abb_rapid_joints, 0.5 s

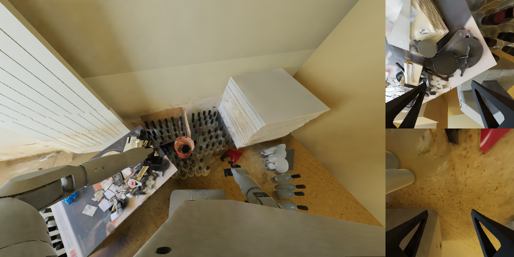R joints -5 -8 3 29 -2 -34 8, 323 -319 -153, 0 1 -100, 0 -100 -1, 89. L joints 38 58 -90 -85 115 42 -36, 356 355 101, -17 0 -99, -1 -100 0, 88. Torso joints -382. Base. Camera 162 62 1002, 51 -1 -86, -1 -100 1
T_ROB_R: MoveAbsJ [-5.2,-8.4,2.9,29.4,-2.3,-34.5,7.5], vmax, fine, tool0;
T_ROB_R: g_MoveTo 89.4;
T_ROB_L: MoveAbsJ [38.0,57.8,-90.3,-84.8,115.5,41.6,-36.3], vmax, fine, tool0;
T_ROB_L: g_MoveTo 88.5;
Set_torso [-382.0];
Set_base [0.0,0.0,0.0];

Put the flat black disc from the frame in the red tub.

T_ROB_L: MoveAbsJ [36.9,56.9,-90.3,-82.1,114.7,40.9,-34.9], vmax, fine, tool0;
T_ROB_L: g_MoveTo 89.9;
